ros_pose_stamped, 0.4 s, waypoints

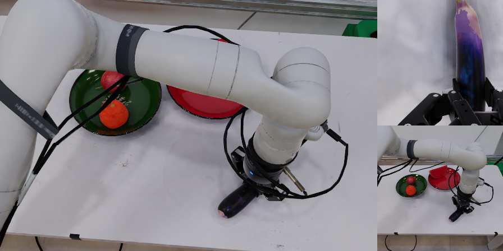R 503 -139 22, -1 -1 -100, -22 -98 1, 34. Camera 198 -174 813, 39 26 -88, 57 -82 0
pose: {position: {x: 0.5030, y: -0.1386, z: 0.0222}, orientation: {x: 0.994, y: -0.109, z: -0.002, w: 0.004}}
gripper: {position: 0.0341}

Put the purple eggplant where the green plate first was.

pose: {position: {x: 0.5030, y: -0.1386, z: 0.0242}, orientation: {x: 0.994, y: -0.109, z: -0.002, w: 0.004}}
gripper: {position: 0.0732}
